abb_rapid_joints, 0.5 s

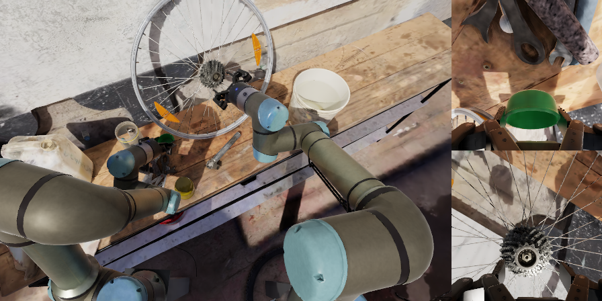R joints 103 -70 104 -186 -73 -37, 674 67 311, 75 48 -46, -66 62 -42, 73. L joints 77 -69 138 -204 -94 0, 561 296 72, 67 -21 -71, 25 97 -5, 69. Camera 72 40 991, 45 0 -90, 4 -100 1
T_ROB_R: MoveAbsJ [102.8,-70.2,104.1,-185.7,-72.6,-37.1], vmax, fine, tool0;
T_ROB_R: g_MoveTo 72.6;
T_ROB_L: MoveAbsJ [76.7,-68.7,138.1,-204.5,-93.5,-0.1], vmax, fine, tool0;
T_ROB_L: g_MoveTo 69.2;

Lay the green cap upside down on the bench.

T_ROB_R: MoveAbsJ [103.6,-70.0,103.4,-185.8,-75.4,-34.2], vmax, fine, tool0;
T_ROB_R: g_MoveTo 72.2;
T_ROB_L: MoveAbsJ [75.8,-66.9,137.6,-206.1,-91.7,1.9], vmax, fine, tool0;
T_ROB_L: g_MoveTo 28.7;
